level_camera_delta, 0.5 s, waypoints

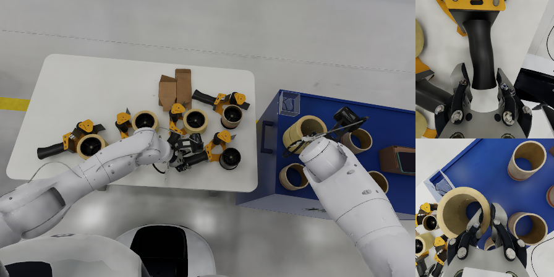R 431 678 251, 46 74 50, 70 5 -72, 15. L -10 896 221, 52 85 1, 24 -14 -96, 54. Camera 934, 7 94 34, 100 -8 0

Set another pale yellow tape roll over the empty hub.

R500471500500500501485 L500500500500500500459
